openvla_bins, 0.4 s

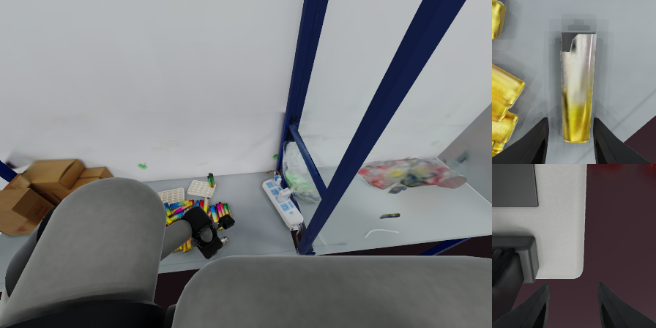R 264 614 635, 1 70 71, 100 -1 0, 38. L -125 306 679, 5 67 74, 69 51 -52, 34. Base. Camera 717, 0 -70 -72

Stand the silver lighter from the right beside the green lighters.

128 128 128 128 128 128 107 127 126 128 129 127 129 99 128 128 128
